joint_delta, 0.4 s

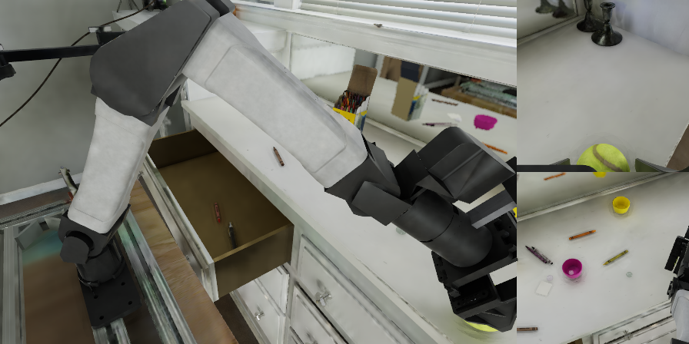R joints -43 121 81 8 6 4, 404 -397 50, 55 -66 -51, -77 -64 0, 72. Camera 30 -409 400, 48 68 -56, 82 -58 0

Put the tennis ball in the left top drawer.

R497525491533490493501
